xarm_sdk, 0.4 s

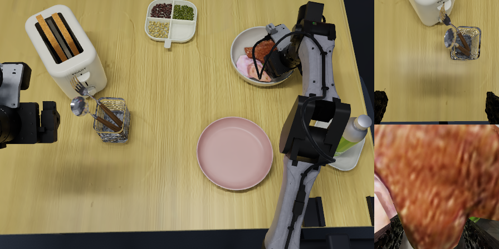R 550 -302 23, 27 12 -96, 42 -91 0, 59. L 276 249 308, 45 -2 -89, -2 -100 1, 94. Camera 40 -28 873, 36 -1 -93, -2 -100 0
right.set_servo_cartesian([550.3, -302.0, 23.2, 179.9, -17.0, 25.2])
right.set_gripper_position(534)
left.set_servo_cartesian([275.8, 249.3, 308.3, 179.3, -26.6, -0.6])
left.set_gripper_position(850)

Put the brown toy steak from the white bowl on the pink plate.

right.set_servo_cartesian([550.6, -302.1, 25.2, 179.7, -17.2, 25.2])
right.set_gripper_position(530)
left.set_servo_cartesian([275.7, 249.2, 308.4, 179.3, -26.6, -0.7])
